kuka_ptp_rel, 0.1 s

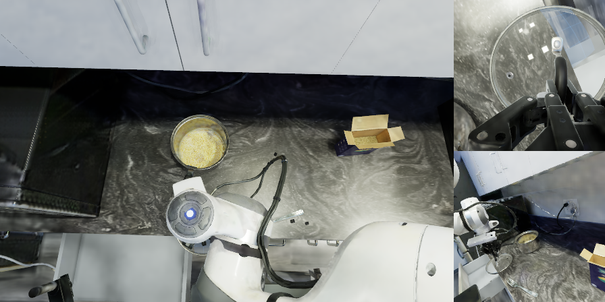R joints -49 36 77 -144 -57 138 11, 363 259 102, 0 3 -100, -88 47 2, 14. Camera 338 194 842, 30 0 -95, 0 -100 0

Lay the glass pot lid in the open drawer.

PTP_REL {A1 3.58, A2 -0.37, A3 -0.90, A4 -0.63, A5 -0.06, A6 1.81, A7 3.05}
GRIP(0.2)
